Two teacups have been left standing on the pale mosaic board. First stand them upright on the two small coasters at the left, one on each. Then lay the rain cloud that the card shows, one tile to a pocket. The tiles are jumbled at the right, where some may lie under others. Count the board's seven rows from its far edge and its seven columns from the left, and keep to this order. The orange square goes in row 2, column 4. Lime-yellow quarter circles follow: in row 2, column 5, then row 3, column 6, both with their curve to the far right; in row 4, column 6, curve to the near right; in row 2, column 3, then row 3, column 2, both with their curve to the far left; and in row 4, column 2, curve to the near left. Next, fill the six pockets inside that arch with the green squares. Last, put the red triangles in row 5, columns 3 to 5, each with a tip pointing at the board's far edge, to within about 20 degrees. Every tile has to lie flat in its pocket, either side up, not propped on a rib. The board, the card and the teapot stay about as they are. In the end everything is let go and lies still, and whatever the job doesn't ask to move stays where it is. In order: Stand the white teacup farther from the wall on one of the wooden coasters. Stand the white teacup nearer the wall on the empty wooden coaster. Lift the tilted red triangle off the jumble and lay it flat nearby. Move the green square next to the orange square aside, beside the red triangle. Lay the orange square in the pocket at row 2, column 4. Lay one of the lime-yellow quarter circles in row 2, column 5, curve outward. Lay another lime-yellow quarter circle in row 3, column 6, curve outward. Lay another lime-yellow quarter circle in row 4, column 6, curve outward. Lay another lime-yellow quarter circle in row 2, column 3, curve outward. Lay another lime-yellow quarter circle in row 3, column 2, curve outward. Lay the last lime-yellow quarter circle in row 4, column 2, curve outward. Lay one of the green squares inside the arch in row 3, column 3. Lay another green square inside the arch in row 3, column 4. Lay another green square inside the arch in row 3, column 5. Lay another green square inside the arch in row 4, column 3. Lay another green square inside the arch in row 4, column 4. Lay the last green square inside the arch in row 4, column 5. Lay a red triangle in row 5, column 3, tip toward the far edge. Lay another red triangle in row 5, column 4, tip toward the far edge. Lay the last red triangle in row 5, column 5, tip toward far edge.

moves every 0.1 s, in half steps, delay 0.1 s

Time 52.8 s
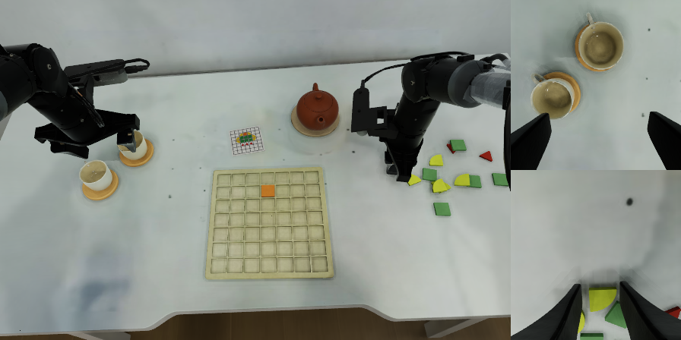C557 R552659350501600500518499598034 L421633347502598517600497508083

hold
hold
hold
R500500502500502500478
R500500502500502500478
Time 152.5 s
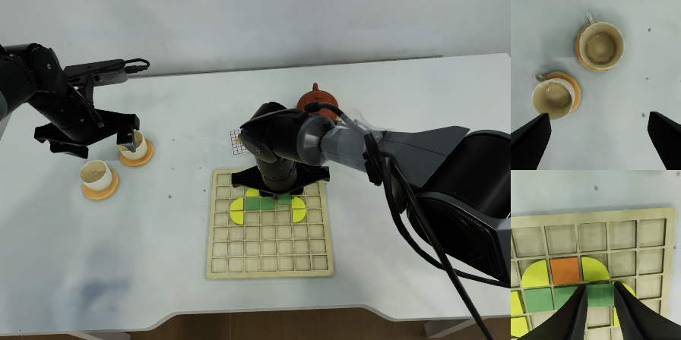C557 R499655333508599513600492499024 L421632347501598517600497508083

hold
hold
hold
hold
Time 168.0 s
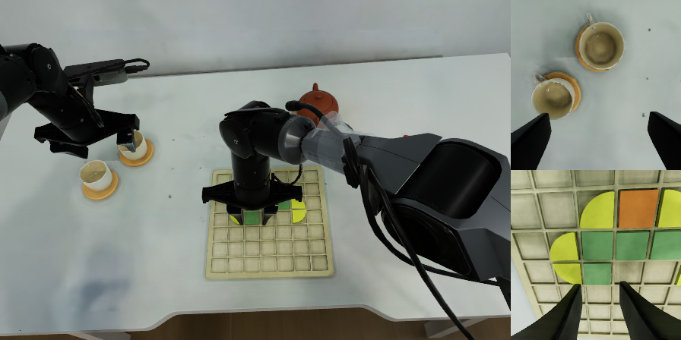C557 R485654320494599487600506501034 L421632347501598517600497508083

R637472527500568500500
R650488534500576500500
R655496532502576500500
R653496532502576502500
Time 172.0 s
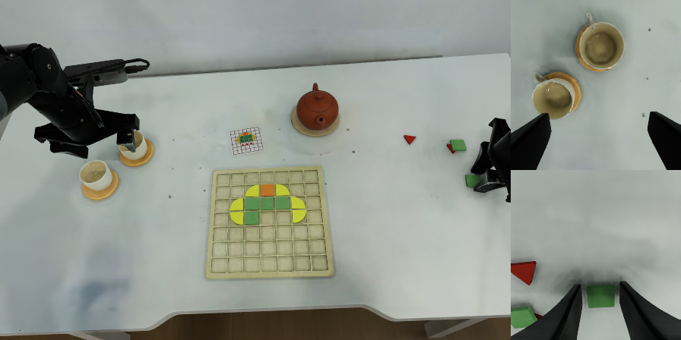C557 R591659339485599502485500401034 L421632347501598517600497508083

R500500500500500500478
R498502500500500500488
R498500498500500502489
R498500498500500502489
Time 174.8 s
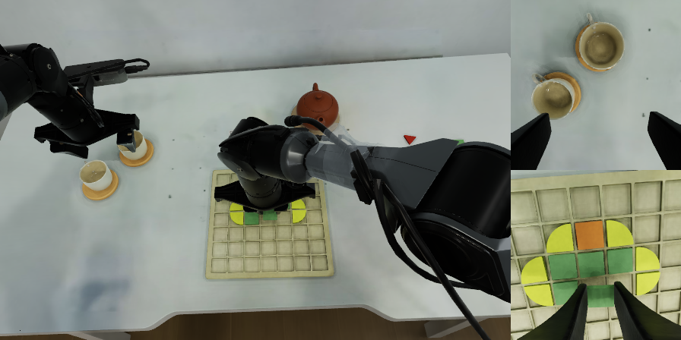C557 R492654325508599511600493497024 L421632347501598517600497508083

R498498508
R499496506
R499496506
R499494506
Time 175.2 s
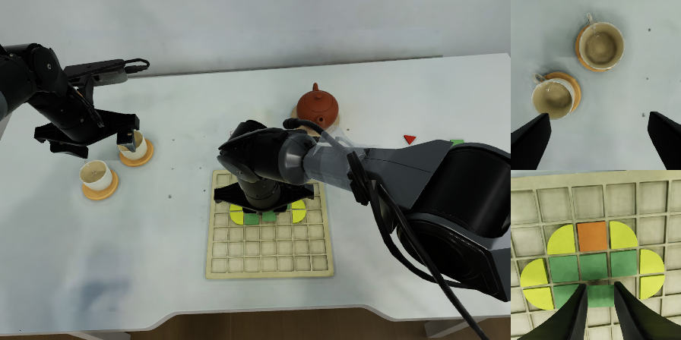C557 R492655325507599512600493498024 L421632347501598517600497508083

R499494506
R499496504
R498496502
hold
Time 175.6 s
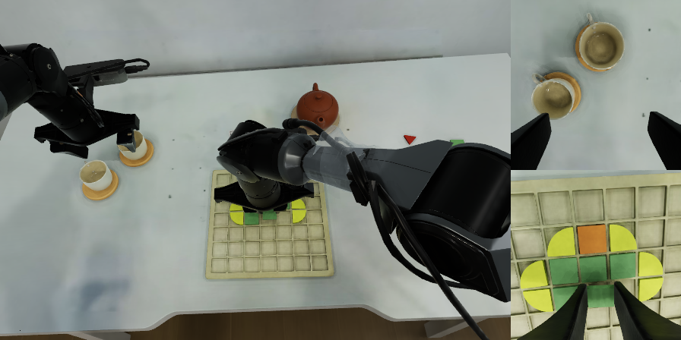C557 R492655326508599513600492498024 L421632347501598517600497508083

hold
hold
hold
R501514496496498497490
R502526490495496497490
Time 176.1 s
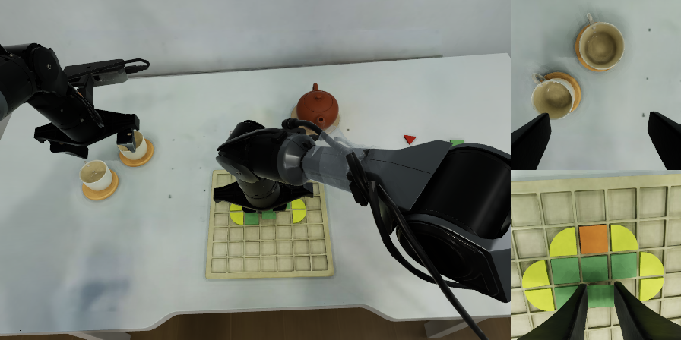C557 R491655326508599513600492499024 L421632347501598517600497508083

R504524491495498497490
R504518493
R502512492
R501510494
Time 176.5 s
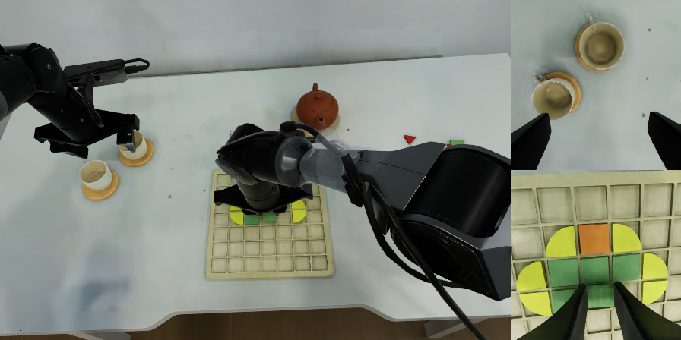C557 R491656326509599513600491500024 L421632347501598517600497508083

R501508494
R501506494
R501506494
R501506494
R494506491495500503490
R487506485492500507490
R489504485492500507490
R490502488495500505490
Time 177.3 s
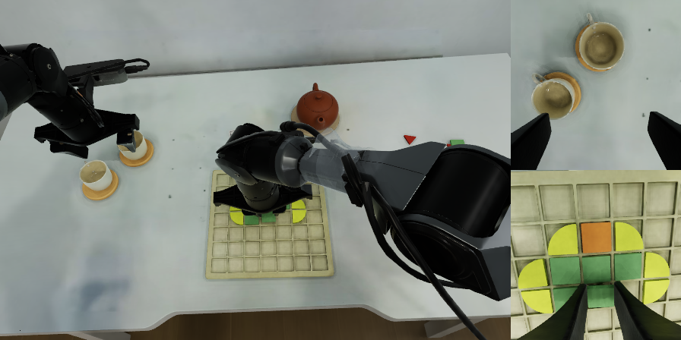C557 R491657325508599511600492501024 L421632347501598517600497508083

R495502493
R499502496
R497502495
R497502495
hold
R498500498500500502514
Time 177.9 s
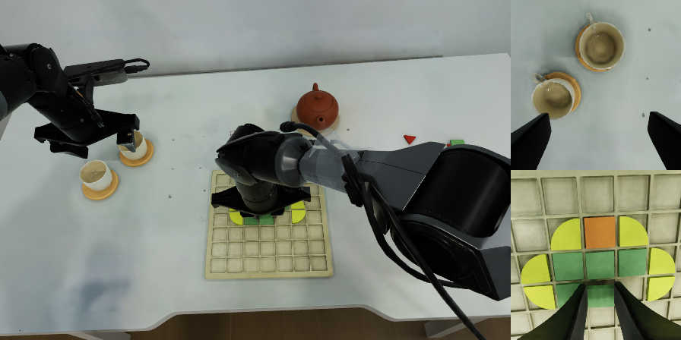C557 R490657324506599510600494501024 L421632347501598517600497508083

R498500498500500502511
R500500498500500502507
hold
hold
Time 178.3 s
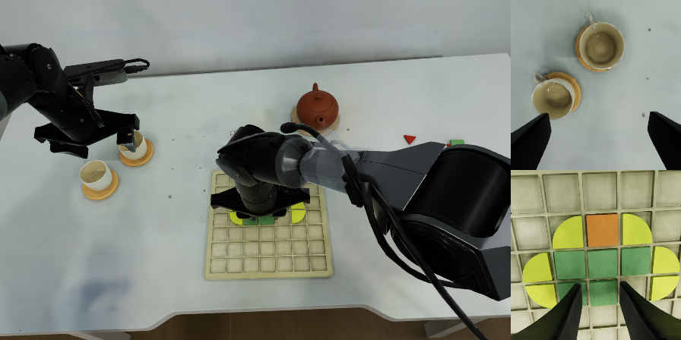C557 R489657324505599509600495501034 L421632347501598517600497508083

hold
R509474504500502498500
R515450507501502496500
R560446527500526498500
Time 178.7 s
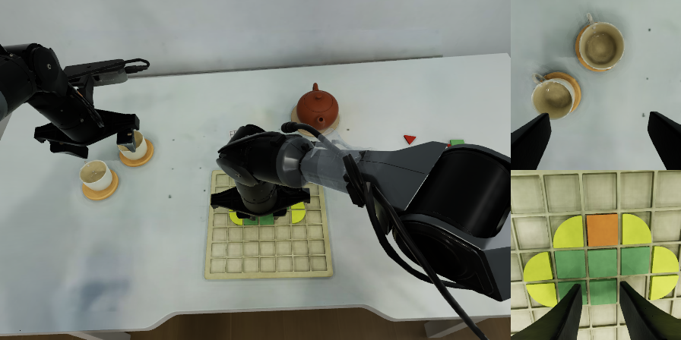C557 R490656324505599510600495501034 L421632347501598517600497508083

R603452544502552502500
R643470561502572502500
R660486564502582502500
R658492566503582505500
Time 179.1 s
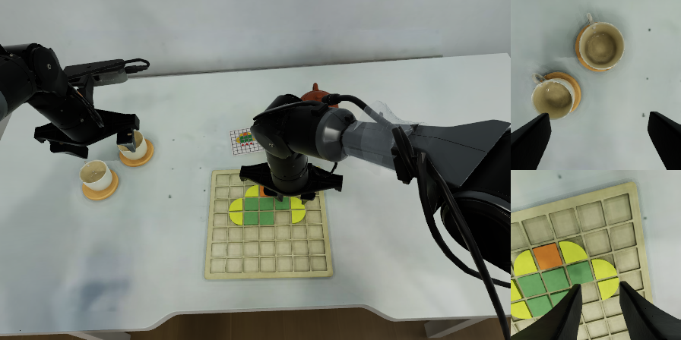C557 R506649330508599508597494475034 L421632347501598517600497508083

R654492565505582505500
R654490565505580505500
R654490563505580505500
R657492561505580503500
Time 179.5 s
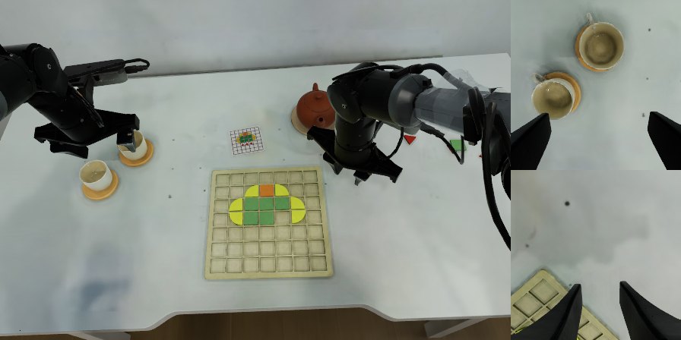C557 R532648340509599505576496435034 L421632347501598517600497508083

R657494559506580501500
R657492561506580501500
R654492565506580501500
R645496557502574500500
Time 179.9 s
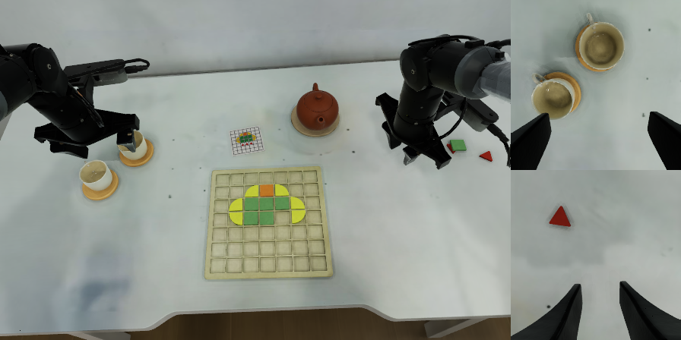C557 R558647351510599505541501409034 L421632347501598517600497508083

R635500547500568500500
R605514534500554500500
R580526527500544500500
R546530514500526500500
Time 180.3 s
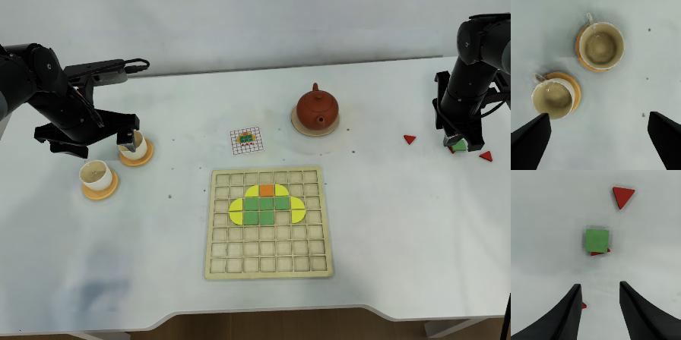C557 R579648359512599504507503400034 L421632347501598517600497508083

R527528506498514500500
R514516503500506500500
R509508504
R507502506
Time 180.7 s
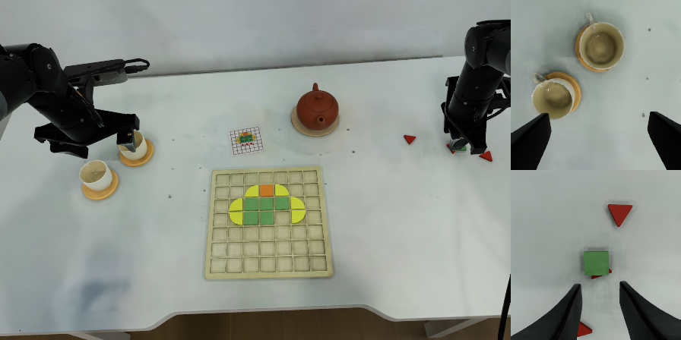C557 R583652359512599501499501400034 L421632347501598517600497508083

R505502503
R508502502
R505502503
R504502503
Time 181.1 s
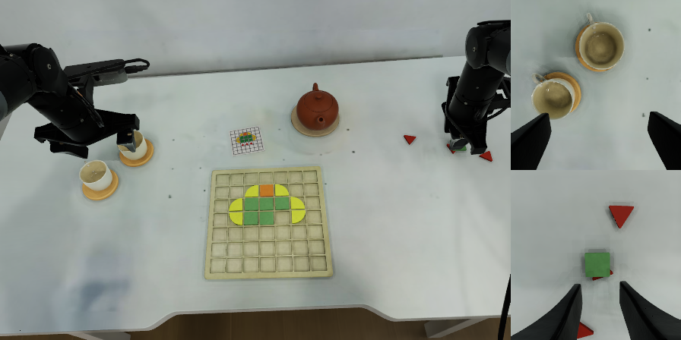C557 R583653359512599501499501400034 L421632347501598517600497508083

hold
hold
hold
hold
